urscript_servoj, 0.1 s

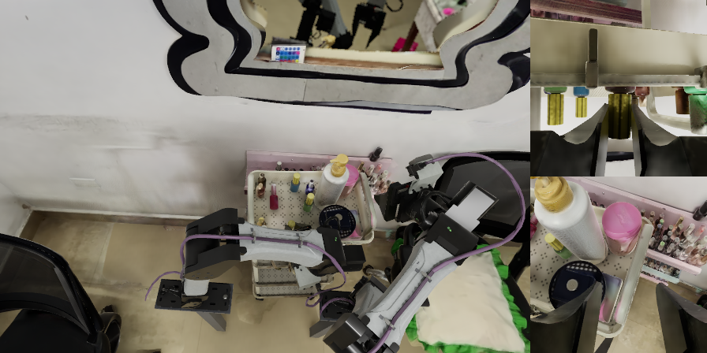R joints -41 48 58 -57 -56 -40, 221 -255 366, 84 36 -40, 39 -92 -2, 52. L joints -81 103 75 -72 -36 76, 171 -30 229, 55 22 -80, -35 94 2, 20. Camera -158 41 1016, 53 1 -85, 6 -100 2
servoj([-0.7174, 0.8292, 1.0156, -0.9880, -0.9735, -0.6897]) # right
rq_move(104) # right
servoj([-1.4094, 1.7955, 1.3128, -1.2520, -0.6211, 1.3291]) # left
rq_move(196) # left

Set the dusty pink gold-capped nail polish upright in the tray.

servoj([-0.7174, 0.8292, 1.0156, -0.9872, -0.9735, -0.6897]) # right
rq_move(103) # right
servoj([-1.4107, 1.7966, 1.3066, -1.2182, -0.6126, 1.3292]) # left
rq_move(231) # left
